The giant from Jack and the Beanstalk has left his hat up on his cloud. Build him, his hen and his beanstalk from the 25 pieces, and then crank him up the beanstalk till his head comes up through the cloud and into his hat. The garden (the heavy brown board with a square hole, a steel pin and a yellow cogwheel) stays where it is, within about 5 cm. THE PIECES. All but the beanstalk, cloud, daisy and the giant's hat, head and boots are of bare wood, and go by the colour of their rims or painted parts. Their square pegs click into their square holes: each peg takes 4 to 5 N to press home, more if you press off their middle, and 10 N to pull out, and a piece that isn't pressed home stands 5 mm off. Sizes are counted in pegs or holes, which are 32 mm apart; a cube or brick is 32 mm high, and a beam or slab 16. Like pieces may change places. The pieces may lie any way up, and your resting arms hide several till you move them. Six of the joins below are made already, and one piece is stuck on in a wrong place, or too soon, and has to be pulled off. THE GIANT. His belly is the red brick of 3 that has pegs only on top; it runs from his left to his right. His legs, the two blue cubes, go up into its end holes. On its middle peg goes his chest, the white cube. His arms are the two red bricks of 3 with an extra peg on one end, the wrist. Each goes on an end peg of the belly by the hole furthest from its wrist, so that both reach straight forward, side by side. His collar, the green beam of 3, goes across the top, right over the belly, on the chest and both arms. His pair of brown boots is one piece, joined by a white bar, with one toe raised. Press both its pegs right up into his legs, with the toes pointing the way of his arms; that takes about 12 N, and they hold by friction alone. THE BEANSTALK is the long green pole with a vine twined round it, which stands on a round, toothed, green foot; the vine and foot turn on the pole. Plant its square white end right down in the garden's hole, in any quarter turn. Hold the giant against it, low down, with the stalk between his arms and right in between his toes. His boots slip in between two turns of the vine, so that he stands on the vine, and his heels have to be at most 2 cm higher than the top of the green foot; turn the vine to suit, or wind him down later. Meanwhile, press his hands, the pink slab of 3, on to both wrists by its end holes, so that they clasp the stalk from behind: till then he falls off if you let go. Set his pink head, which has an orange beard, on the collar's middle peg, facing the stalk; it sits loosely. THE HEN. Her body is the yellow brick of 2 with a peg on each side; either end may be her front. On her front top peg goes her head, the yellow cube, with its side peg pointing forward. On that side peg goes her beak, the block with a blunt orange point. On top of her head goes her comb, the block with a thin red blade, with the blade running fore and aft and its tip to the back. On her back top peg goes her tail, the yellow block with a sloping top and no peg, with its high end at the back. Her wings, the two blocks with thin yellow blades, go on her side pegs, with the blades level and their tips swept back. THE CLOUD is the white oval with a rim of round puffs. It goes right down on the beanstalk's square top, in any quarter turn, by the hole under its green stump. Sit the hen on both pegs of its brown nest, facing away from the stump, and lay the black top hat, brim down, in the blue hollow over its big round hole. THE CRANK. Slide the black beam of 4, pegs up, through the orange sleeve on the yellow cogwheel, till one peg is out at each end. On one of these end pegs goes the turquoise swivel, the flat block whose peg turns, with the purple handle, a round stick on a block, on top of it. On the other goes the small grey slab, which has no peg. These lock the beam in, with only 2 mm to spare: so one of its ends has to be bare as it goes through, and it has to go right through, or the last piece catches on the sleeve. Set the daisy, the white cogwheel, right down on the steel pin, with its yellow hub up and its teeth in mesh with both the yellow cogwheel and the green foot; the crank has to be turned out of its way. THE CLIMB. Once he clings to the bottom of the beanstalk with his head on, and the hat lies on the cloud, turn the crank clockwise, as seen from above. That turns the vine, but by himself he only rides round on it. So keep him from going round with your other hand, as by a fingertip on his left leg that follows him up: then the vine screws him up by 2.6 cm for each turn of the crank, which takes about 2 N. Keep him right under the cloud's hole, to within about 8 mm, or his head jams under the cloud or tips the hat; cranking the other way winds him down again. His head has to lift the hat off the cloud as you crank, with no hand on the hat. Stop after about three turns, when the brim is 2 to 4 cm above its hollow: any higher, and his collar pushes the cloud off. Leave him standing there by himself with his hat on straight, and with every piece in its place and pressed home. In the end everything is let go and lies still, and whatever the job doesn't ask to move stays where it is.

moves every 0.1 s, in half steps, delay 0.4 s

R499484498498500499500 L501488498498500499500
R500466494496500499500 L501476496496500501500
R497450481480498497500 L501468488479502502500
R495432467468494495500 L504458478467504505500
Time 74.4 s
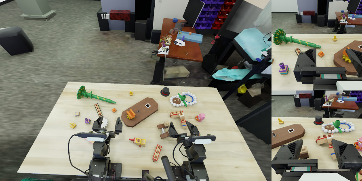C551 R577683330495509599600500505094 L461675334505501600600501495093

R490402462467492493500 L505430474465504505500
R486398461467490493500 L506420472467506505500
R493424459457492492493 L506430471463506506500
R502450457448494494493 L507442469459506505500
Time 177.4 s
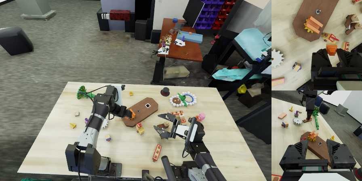C551 R534667324413509549542459581059 L488675334544588514585463463031

R490594522430560484500 L425498516507472527490
R497586512441564479500 L449496511507482519490
R506582508449566475500 L464496509506488514490
R509570496460564472500 L471496506505490512490
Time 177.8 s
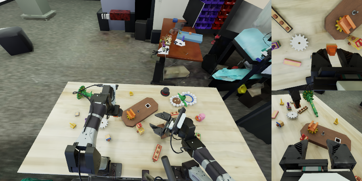C551 R529677330424530558557486581060 L468679339513597522598491484031

R511558491471560471500 L474496503503492511490
R492542475480546476500 L474496503504492509490
R474532466485534481500 L476496504504494509490
R470520465489522489500 L477496502504494509490
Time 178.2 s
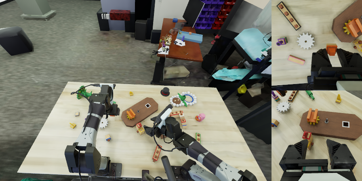C551 R522689330442555561573501568060 L463679340506597524599496490031

R475512472491514493500 L477496502504494509490
R496508486497512497500 L477496502504494509490
R507506498499510498500 L477496502504494509490
R510506501499508496500 L476496504504494509490
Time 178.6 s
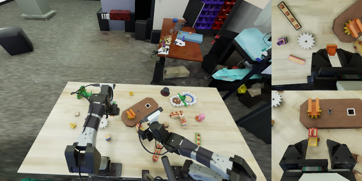C551 R515695324458567561582499557060 L463679340506597524600496491031

R510506501499506496500 L479496502504494509490
R508506500 L485496502502496507490
R506504500 L489496501503496505490
R506504500 L491496502
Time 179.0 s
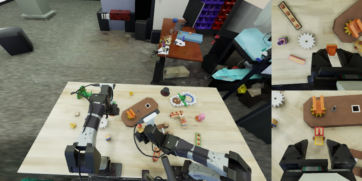C551 R512696321461569561584500554060 L462679340505597524600497492031

R506502500 L492496500
R506504500 L494496500
R506504500 L494496500
R504502501 L494496500
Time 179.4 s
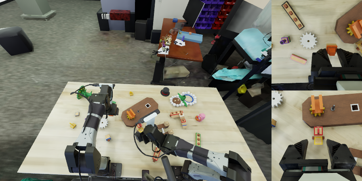C551 R512696321462569561585500553060 L461679341502597525600499493031

R506502502 L494496500
R504502501 L494496500
R504504499 L494496500
R504504499 L496498499
R506502500 L496498499
R506502502
R506504502
R506504502
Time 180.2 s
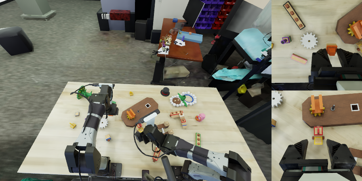C551 R512696321462569561585500553060 L460679341501597525600501494031

R506502502
R506502502
R506504502
R506502502
R506502502 L501504498
R506502502 L501504498
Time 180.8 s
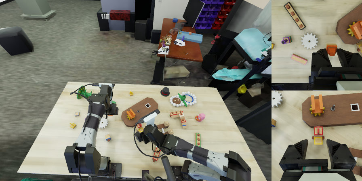C551 R512696321462569561585500553060 L460678341501597526600501494031

R502512507 L501504498
R500520515 L501504498
R486522527504500499500 L501504498
R474516532507500504500 L501504498
R472508532508498508500
R478508527507498506500
R485510523505498504500
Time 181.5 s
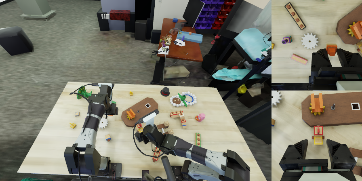C551 R512698322463571561585499553060 L460678341501596526600501494031

R491518518
R494520513501498498500
R495516509
R498518508
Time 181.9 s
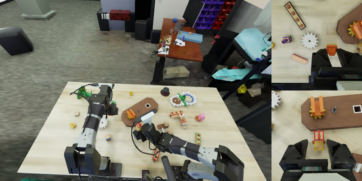C551 R509700326462569562586500552060 L460678341501597526600501494031

R498516508499498498500
R500520508
R501518504
R499510504
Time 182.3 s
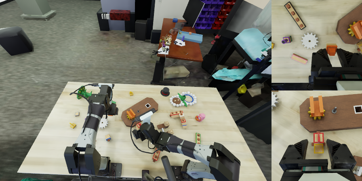C551 R509703328463569562586499551060 L460678341501597526600501494031

R498504501
R499504502
R500506500
R500506500
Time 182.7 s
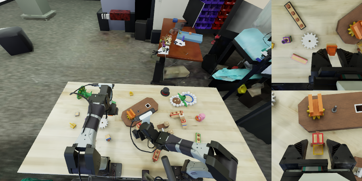C551 R509705328464570562586499551060 L460678341501597526600501494031

R500506500
R500506500
R500506500
R500508500
R502508499
R502508499
R502508499
R502508499
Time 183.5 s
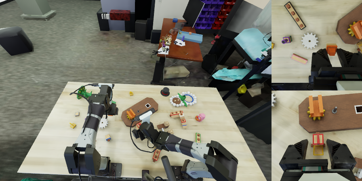C551 R508705329464569562586499551060 L460678341501597526600501494031

R502508499
R502508499
R502508499
R502508499
R502508499
R505508497
R505508497
R505506497
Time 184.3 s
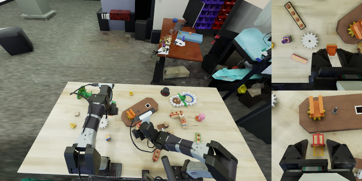C551 R508705329463569562585499552060 L460679341501597526600501494031

R505506497
R505508495
R505506495
R505508495
R505508497
R507508498
R507508498
R509508498
R507508498
R507508496
R505506495
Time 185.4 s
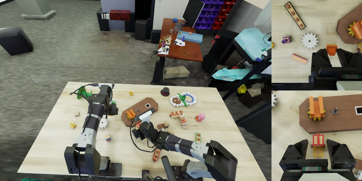C551 R508705329463569562585499552060 L460679341501597526600501494031

R505506495
R505506495
R505506495
R505506495
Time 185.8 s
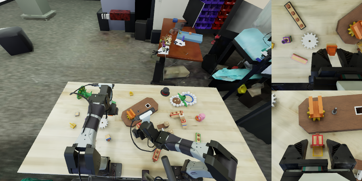C551 R508705330463569562585499552060 L460679341501597526600501494031

R503506497
R502502499
hold
hold
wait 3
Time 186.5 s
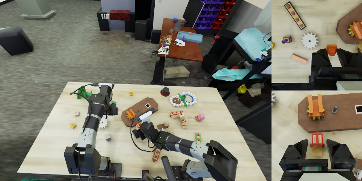C551 R509706329463570562585499552060 L460679341501597526600501494031

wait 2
R501500498501500498460
R501500498501500498460
R501500498501500498460
R501500498501502498470
R502500501501502498470
R504500501501502498470
R504500501
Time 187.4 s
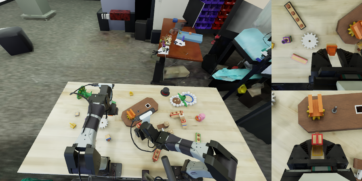C551 R509706329463570562585499552031 L460679341501597526600501494031

hold
hold
R504500501
R504500501
R504500501
R504500501
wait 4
R502490501
R500478500
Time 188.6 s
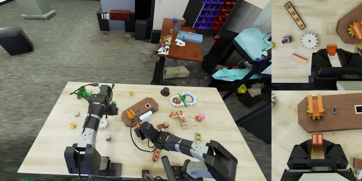C551 R509706329464570562585498552031 L460679341501597526600501494031

R470446489499482510490 L552490500505514474490
R438414478498466522490 L604478498510528449490
R415376485511446543490 L646460485515542432490
R402346495525432559490 L664438469523552425490
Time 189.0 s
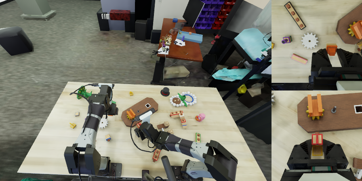C551 R509706329465570562586498551031 L460679341501597526600501494031

R431352510543426560490 L670412450530560423490
R456366510559424556490 L669398437533564420490
R485384496572424545490 L650394432535564427490
R496380484584422540490 L634396430536562431490
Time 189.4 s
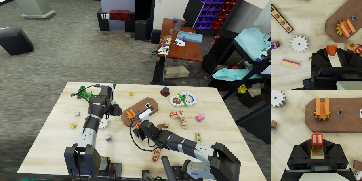C551 R505699327454569556579503562031 L471678340521594526597482485031

R504364470599424538490 L608412441538550446490
R511354460611428535490 L588426454539540459490
R521362441615434528490 L574454465527530470490
R528374429617438520490 L566474473519524478490
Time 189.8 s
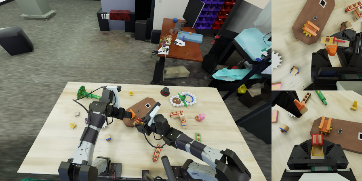C551 R506689331429548551560504580031 L493668331558577526578456456031

R537398434607452511490 L553488480507516483490
R541424441596466504490 L540492482502512486490
R534446453577476501490 L526482489503506488490
R525460463559484498490 L519476493505506489490
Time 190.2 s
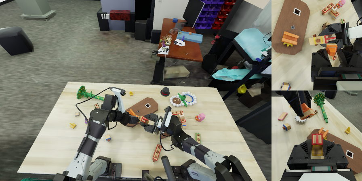C551 R513679330413521545540477589031 L505662324574563523561451437031

R509464469542486499490 L514476494505504489490
R499466473531486500490 L512478495505504491490
R495470474524486503490 L512478495505504491490
R494476476518488503490 L510478493505506491490
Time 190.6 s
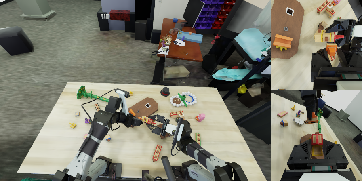C551 R521673327409505541533447579031 L510664322576562519557449435031

R496478478516490502490 L510478493505506491490
R495482480514490502490 L510478493505506491490
R495482480514490502490 L510478493505506491490
R495482480514490502490 L510478493505506491490
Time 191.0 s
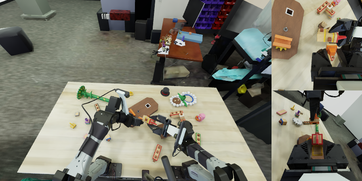C551 R522671326408502540531440574031 L510664322577562519557449435031

R495482480512490501490 L510480494507504491490
R495484480512490501490 L507482496506504493490
R495484480512490501490 L505486497505502495490
R495484480512490501490 L502492499
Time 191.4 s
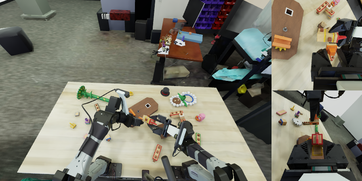C551 R522671326408501540531439573031 L510663322577561518556448435031

R495484480512490501490 L502496499
R495484480512490501490 L502496499
R497486482510492501490 L502496499
R499488487508494500490
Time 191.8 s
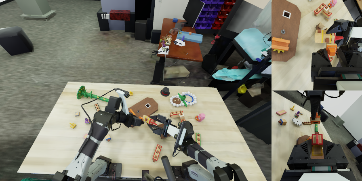C551 R522671326408501540531439573031 L511662321579558518554448434031

R500492494506498502490
R501496498
hold
hold
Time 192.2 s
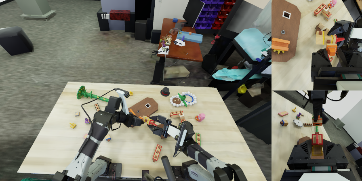C551 R521669324407500536528437572031 L511661322579558519554448433031

hold
hold
hold
hold
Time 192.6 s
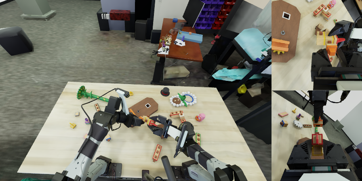C551 R521668323407498536528435571031 L512661321579558519553449433031

hold
L502502501
L506506502
L510508501
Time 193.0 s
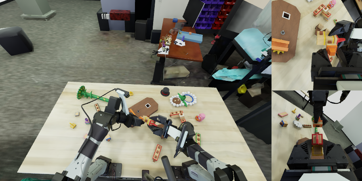C551 R521668323407498536528435570031 L512661321579558519553448433031

L513510504
L513510506
L508508508
L505508512503496503490
L503510513505496504490
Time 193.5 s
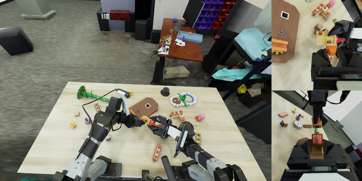C551 R521668323407498536528435571031 L513662321580557517552448433031

L501508513505496504490
L497508512505494505490
L495504511503494505490
L495502511503494505490
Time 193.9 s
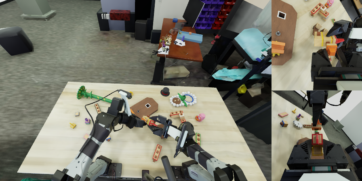C551 R521668323407498536528436571031 L515663320581556516551447432031

L495504511503496505490
L495502511503496505490
L495502511503496505490
L495502511503496503490
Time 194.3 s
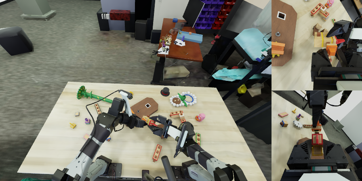C551 R521668323407498536528436571031 L516663320581556517551447432031

L495502511503496505490
L495502511503496505490
L493504510503496505490
L495504511503496505490
L495502511503496505490
L495504511503496505490
L493504510503496505490
L495504511503496505490
L495504511503496505490
L493504510503496505490
L493502510503496505490
L495504511503496505490
L495504511503496505490
L493504510503496505490
L493502510503496505490
L495504511503496505490
L495504511503496505490
L495504511503496505490
L497506512503496505490
L497508512501496504490
L499508512
L499508510
L499508510
L497508510
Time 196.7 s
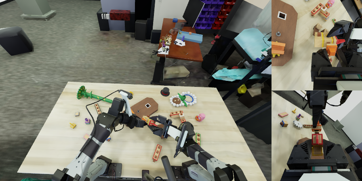C551 R521668323407498536528436571031 L516663320581557517551448432031

L497508510
L497510510
L497510510
L497510510
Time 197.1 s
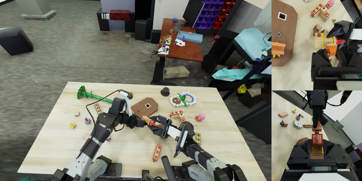C551 R521669323407498536528436571031 L516663321581557518552448432031

L497510510
L497510510
L498510508
L498506506
L497504503
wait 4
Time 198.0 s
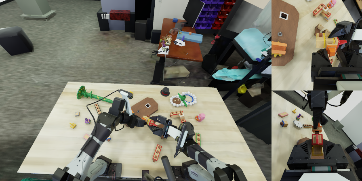C551 R521669323407498536528436571031 L516664322580558518553448433031

hold
L499502502
hold
hold
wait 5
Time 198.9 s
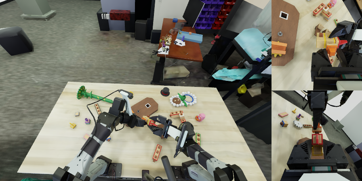C551 R521669323407498536528436571031 L516665322579558518553448433031

hold
L502502501499502502490
L504502501
L506502502
L505500504498502501490
R501496498 L508500502
R501494498 L510500503
R499490498 L510496503498504501490
R499488498 L510494501
